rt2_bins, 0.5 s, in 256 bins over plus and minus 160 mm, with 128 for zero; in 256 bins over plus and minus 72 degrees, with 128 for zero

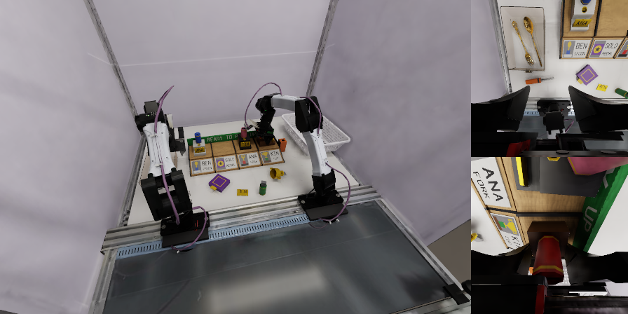R 420 -166 71, 0 24 -97, 100 1 0, 66. L 210 328 227, 58 0 -82, 1 -100 1, 89. Camera -432 176 756, 72 -14 -68, -19 -98 0

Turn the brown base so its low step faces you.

0 129 127 164 128 128 117 184 128 128 128 128 128 128 1
